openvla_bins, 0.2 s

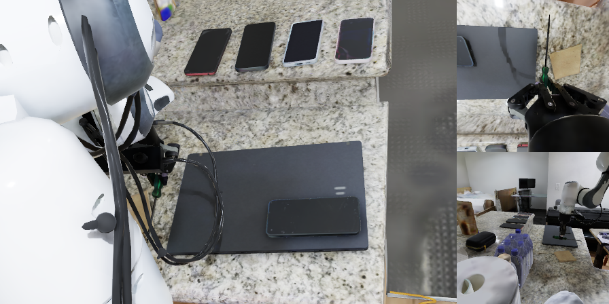R -134 51 1007, 22 62 76, -97 7 23, 18. Camera 789, -24 -68 -69

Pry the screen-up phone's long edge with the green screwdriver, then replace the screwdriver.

93 146 134 120 128 130 2
